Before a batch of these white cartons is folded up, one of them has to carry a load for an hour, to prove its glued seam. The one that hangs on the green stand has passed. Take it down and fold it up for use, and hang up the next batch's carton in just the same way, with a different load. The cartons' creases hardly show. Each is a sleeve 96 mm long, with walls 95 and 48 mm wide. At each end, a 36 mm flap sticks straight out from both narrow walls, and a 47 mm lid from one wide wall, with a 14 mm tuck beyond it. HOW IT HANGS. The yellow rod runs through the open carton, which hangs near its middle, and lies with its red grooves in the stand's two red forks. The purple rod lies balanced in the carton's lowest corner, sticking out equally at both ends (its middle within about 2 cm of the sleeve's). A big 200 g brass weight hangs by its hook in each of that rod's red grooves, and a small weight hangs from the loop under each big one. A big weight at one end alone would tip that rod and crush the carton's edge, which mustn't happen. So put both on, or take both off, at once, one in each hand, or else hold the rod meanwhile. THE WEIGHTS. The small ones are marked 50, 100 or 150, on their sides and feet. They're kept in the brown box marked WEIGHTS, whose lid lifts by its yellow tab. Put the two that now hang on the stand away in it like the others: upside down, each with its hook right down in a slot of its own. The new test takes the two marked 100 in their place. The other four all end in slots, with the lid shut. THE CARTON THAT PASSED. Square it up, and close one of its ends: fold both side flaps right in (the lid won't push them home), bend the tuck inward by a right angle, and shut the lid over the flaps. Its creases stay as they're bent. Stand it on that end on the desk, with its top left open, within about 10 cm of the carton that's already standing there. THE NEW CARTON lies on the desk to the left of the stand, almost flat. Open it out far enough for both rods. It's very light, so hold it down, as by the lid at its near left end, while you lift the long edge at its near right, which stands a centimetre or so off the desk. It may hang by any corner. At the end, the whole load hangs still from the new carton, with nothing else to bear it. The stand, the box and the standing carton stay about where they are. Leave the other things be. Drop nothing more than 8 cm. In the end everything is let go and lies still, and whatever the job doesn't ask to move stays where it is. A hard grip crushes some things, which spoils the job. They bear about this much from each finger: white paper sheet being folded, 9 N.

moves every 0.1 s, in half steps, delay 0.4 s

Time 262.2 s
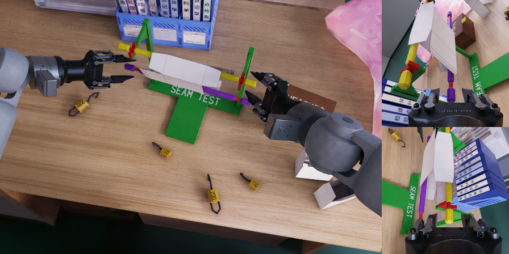C568 R534717364463558573522429567043e619645247 L467738387585545527479576439044e374718280

L470504508474492501500e489444517
L457504510472488502500e487442511
L447500511470486500500e486442507
L433496514470482500500e484440503
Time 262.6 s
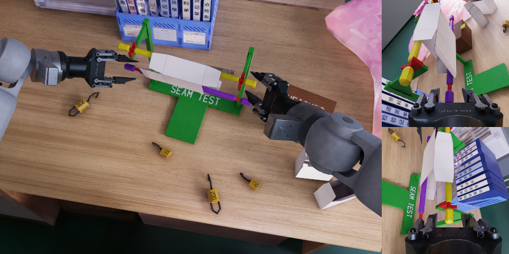C568 R534717364463558573522429567043e619645247 L467738386586548519480565426044e373709284

L419492519472478498500e482442495
L409488519472476496500e481444489
L403486518472472496500e481448485
L397480516474470493500e481452479
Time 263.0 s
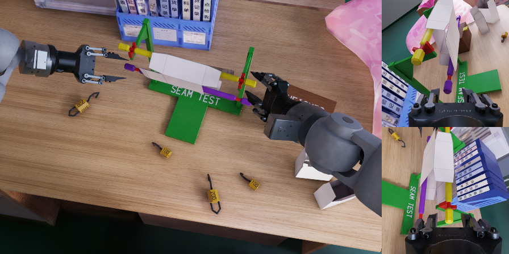C568 R534717364463558573522429567043e619645247 L458738388584551516488547413044e370697287

L393476512475470489500e481458477
L391476512477470489500e483464475
L392476510481470487500e485468475
L398474508483472485500e485474475
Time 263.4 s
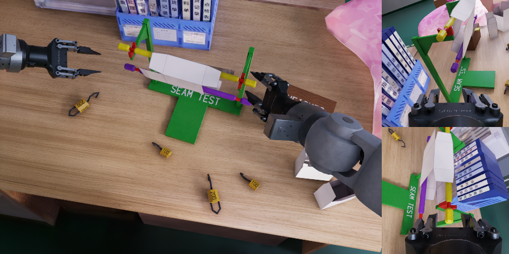C568 R534717364463558573522429567043e619645247 L440735391584551521507528404044e367687284

L402478504483474487500e487480475
L410476505487474487500e487484475
L420478501489478487500e489488477
L432484498491482488500e491492480
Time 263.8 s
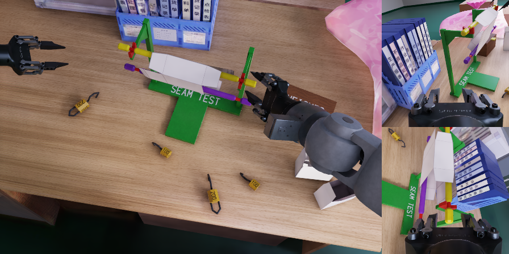C568 R534717364463558573522429567043e619645247 L419729392583546530528512405044e363680279

L446486499493484490500e493494484
L458490498496488492500e493496486
L474496499498494494500e498500494
L488498501e500500498
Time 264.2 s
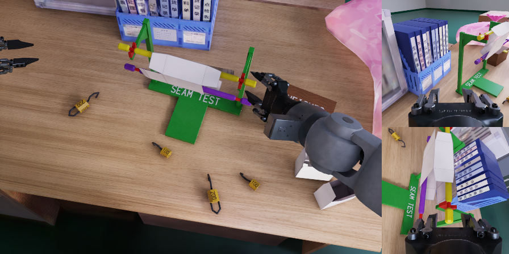C568 R534717364463558573522429567043e619645247 L404725392582541539543501410044e361677275

L496500502
hold
hold
hold
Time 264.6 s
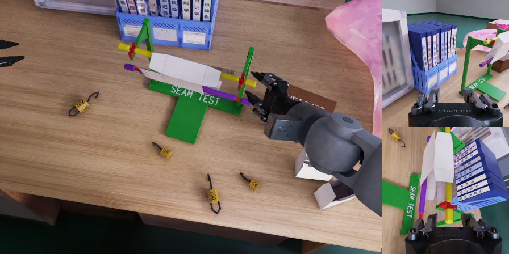C568 R534717364463558573522429567043e619645247 L398724391582539543547497412044e361676273

hold
L510508505496500502500e502498504
L547534519486500505500e514490527
L596570531474502509500e531478558
L634606529463504518500e551466583
L641636516456504531500e570458596
